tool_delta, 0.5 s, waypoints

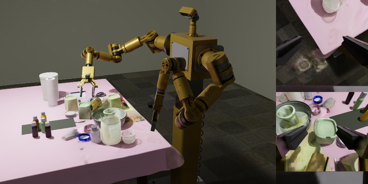R -354 718 1889, 1 70 -71, -100 0 -1, 71. L 83 722 1441, -15 97 19, 13 -17 98, 91. Camera 861, 0 34 94, 100 0 0

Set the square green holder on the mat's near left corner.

R471512499495499504520 L498497500500501500500
